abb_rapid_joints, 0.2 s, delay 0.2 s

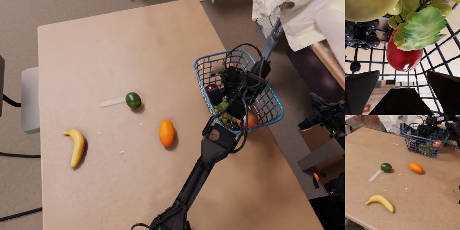R joints -48 156 130 -45 -45 -59, 473 -341 82, 68 30 -67, -36 93 6, 80. Camera 4 -15 842, 45 -13 -88, -26 -97 1
MoveAbsJ [-47.7,155.9,130.1,-45.0,-44.6,-59.1], vmax, fine, tool0;
g_MoveTo 79.8;

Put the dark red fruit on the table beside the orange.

MoveAbsJ [-47.6,157.9,132.5,-46.3,-44.9,-59.5], vmax, fine, tool0;
g_MoveTo 79.9;
